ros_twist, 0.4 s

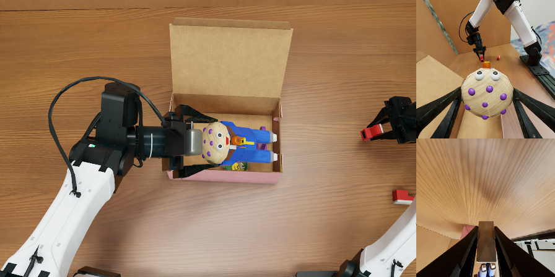R 335 -356 77, -1 52 -86, -98 -15 -8, 23. L 264 26 232, 6 -95 -29, -97 1 -23, 77. Camera 23 42 902, 35 -1 -94, -3 -100 0

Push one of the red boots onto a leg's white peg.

right_twist: {linear: {x: -0.017, y: 0.116, z: 0.089}, angular: {x: 0.26, y: -0.33, z: 0.04}}
right_gripper: {position: 0.000}
left_twist: {linear: {x: -0.024, y: -0.011, z: 0.005}, angular: {x: -0.01, y: -0.43, z: 0.10}}
left_gripper: {position: 0.036}
